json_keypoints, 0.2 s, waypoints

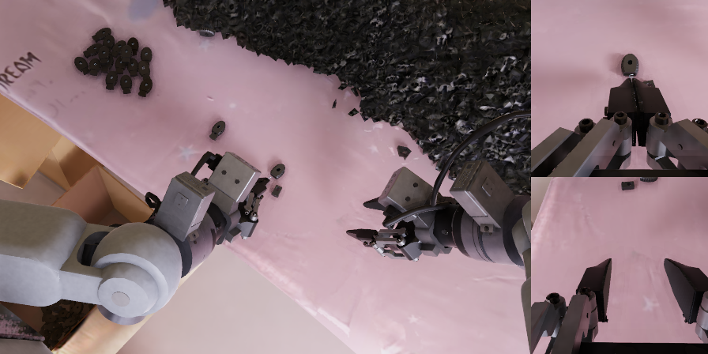R 501 -113 39, -5 71 -71, 100 8 0, 46. L 478 26 20, 81 -1 -59, -2 -100 -1, 4. Camera 88 -255 973, 37 27 -89, 58 -81 0
{"right": {"points": [506.9, -198.0, 124.2, 467.8, -115.8, 39.4, 533.2, -110.9, 39.4]}, "left": {"points": [381.5, 27.3, 91.1, 478.1, 14.3, 20.1, 478.6, 38.1, 20.5]}}

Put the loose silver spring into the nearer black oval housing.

{"right": {"points": [507.6, -198.2, 124.6, 468.2, -116.1, 39.8, 533.6, -111.0, 39.8]}, "left": {"points": [377.6, 34.2, 76.2, 477.5, 17.1, 10.9, 478.8, 39.2, 11.0]}}
